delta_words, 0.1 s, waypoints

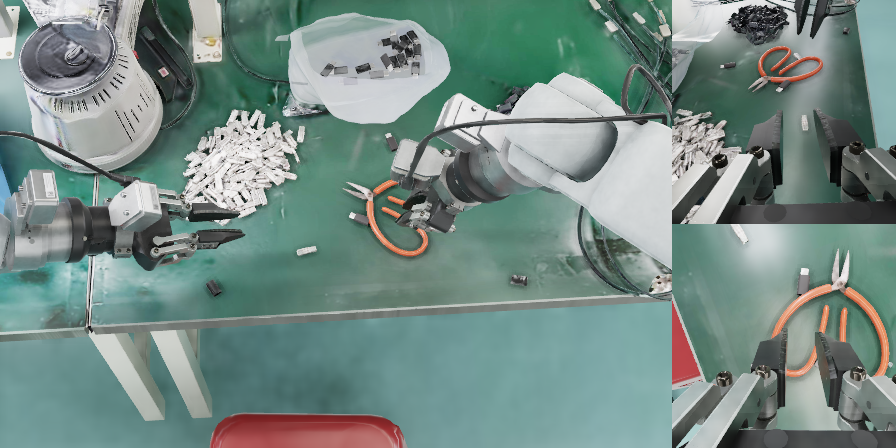R 82 999 519, -38 91 19, 32 -7 94, 21. L -116 973 491, 87 43 25, 26 2 -96, 20. Camera 1068, 0 89 45, 100 0 0

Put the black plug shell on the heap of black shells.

R left 20 down 15 away 20 tipnear 2 ccw 4 tipright 4 close 1 L right 20 down 10 away 20 tipnear 1 cw 5 tipleft 1 open 1
